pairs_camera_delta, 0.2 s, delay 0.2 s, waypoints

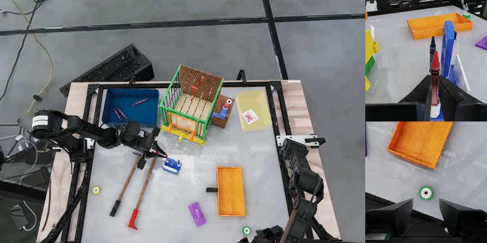R 261 433 870, -11 8 99, 94 -33 13, 47. L -79 145 969, 88 44 17, -35 86 -37, 6. Camera 1026, -1 -40 -92

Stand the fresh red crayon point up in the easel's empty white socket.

R: position x=+0 y=-1 z=-1 rotation rx=+0.4 ry=+0.0 rz=-0.4 grip=+1 | L: position x=+0 y=+4 z=+6 rotation rx=-0.1 ry=+0.1 rz=-0.1 grip=-6
